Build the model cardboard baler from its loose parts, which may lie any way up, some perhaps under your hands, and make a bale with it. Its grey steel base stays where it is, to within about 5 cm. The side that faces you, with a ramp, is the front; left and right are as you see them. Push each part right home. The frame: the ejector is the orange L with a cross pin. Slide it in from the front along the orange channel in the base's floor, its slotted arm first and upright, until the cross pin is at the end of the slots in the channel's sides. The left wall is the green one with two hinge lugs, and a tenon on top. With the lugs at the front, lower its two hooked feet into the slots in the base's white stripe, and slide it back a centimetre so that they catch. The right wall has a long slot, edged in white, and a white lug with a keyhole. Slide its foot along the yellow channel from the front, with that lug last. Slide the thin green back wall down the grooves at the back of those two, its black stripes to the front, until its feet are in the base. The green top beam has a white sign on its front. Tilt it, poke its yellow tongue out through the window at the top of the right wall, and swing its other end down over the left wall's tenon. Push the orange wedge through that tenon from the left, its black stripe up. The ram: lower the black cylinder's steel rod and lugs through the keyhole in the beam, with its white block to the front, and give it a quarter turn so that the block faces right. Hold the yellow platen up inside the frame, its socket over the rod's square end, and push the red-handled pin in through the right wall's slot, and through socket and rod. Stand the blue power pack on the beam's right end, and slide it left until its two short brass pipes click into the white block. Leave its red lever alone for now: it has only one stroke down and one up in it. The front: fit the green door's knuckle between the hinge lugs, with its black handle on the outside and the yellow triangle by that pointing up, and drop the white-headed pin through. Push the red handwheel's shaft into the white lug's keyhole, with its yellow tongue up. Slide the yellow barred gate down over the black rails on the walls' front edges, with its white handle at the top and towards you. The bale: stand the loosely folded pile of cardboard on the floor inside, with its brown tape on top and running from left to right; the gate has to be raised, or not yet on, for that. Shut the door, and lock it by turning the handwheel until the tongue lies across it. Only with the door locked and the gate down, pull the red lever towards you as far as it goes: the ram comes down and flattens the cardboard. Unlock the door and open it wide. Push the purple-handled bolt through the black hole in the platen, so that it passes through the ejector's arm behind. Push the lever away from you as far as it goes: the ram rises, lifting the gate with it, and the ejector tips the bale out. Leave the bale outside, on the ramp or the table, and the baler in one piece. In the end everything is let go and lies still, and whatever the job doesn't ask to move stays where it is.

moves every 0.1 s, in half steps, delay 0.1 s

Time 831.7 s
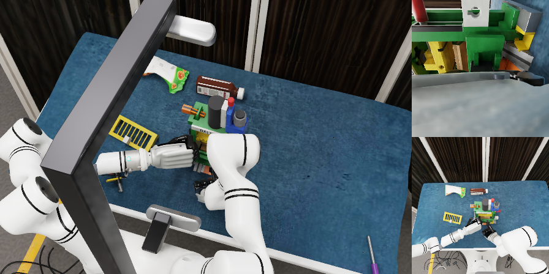C560 R506861430508504600499600496033e519750385 L487841441530549582594498466035e390781410

L482474458
L489482471
L477494488
L464498495
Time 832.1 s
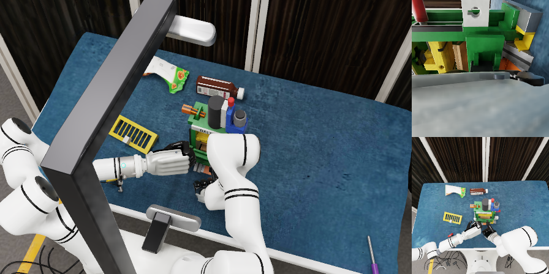C560 R506861430508504600499600496033e519750385 L484838435530549582594498466035e385778408

L463500491
L471498491
L482500494
L484500497
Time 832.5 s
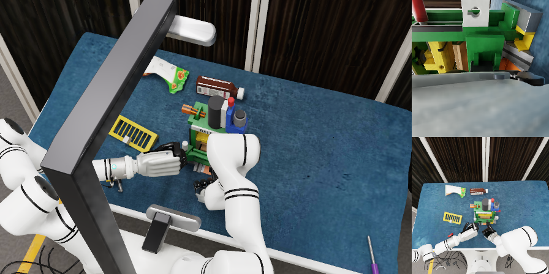C560 R506861430508504600499600496033e519750385 L478837433530549582594498467035e381777407

L484500497
L482502498
L484502499
L484502499
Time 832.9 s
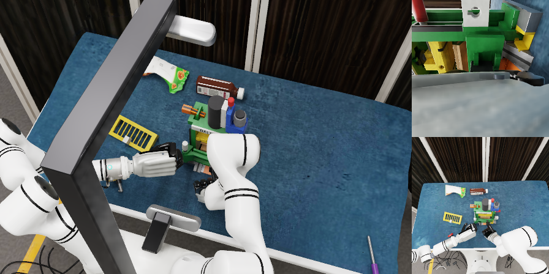C560 R506861430508504600499600496033e519750385 L475837433530549582594498466035e380776406

L484500501
L490500499
L494502499
hold
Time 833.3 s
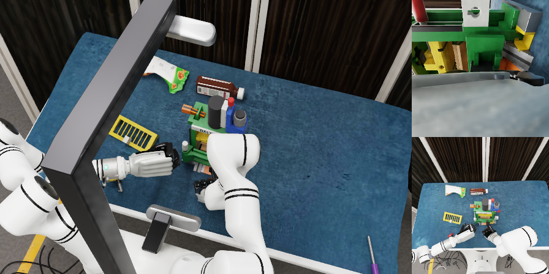C560 R506861430508504600499600496033e519750385 L473837433530549582594498467035e379775406

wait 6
R500498500
R500496500
R502494502
R502494502
R500496502
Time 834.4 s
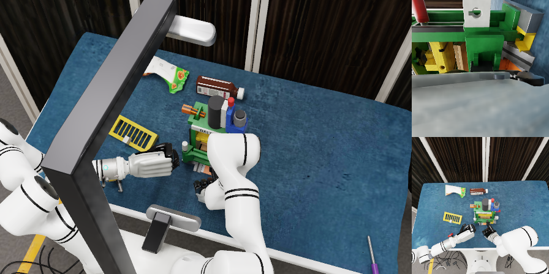C560 R506860430508504600499600496033e519750385 L473837433530549582594498466035e379775406

R498500500
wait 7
L513496509492496501500
L524492518486494503500
L545486532482492502462
